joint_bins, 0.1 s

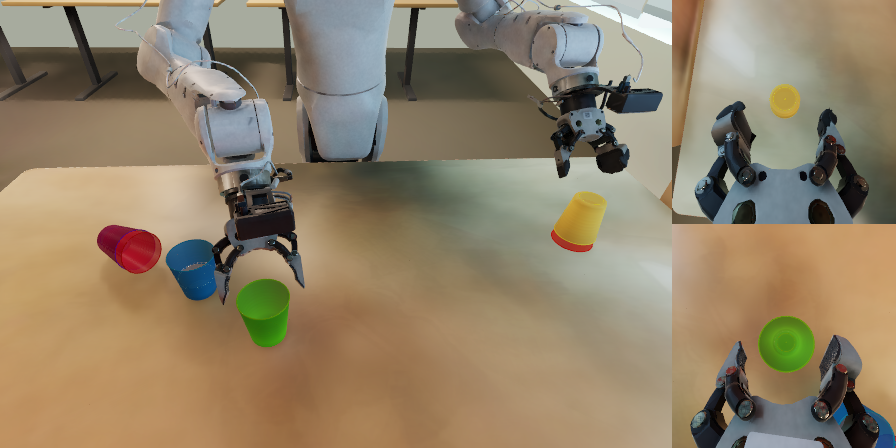R joints -47 -71 45 -74 -55 19 45, 596 -109 84, 69 18 -70, 26 -96 0, 104. L joints 113 -67 -116 -119 55 -2 -52, 353 458 136, 70 10 -71, 15 -99 0, 92. Camera 972 -17 509, -78 2 -62, 2 100 1

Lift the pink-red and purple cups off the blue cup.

129 130 129 122 128 130 134 220 128 128 128 128 128 128 128 196
